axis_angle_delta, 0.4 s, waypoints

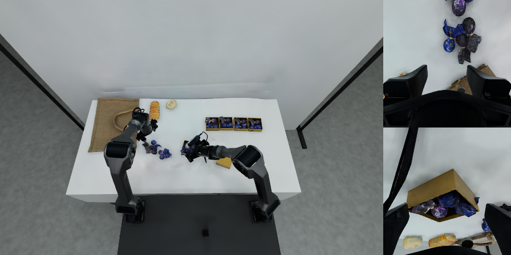R 330 22 53, 38 45 -81, -69 72 7, 99. L 403 274 116, 12 4 -99, -77 63 -7, 66. Camera -116 29 1141, 48 0 -88, 0 -100 0

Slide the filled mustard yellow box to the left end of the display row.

right position: 0.0 1.0 0.7; rotation: -0.19 0.16 -0.97 21.6; gripper: 10.0
left position: 0.3 0.0 0.0; rotation: 0.00 -0.98 -0.18 1.0; gripper: 6.7
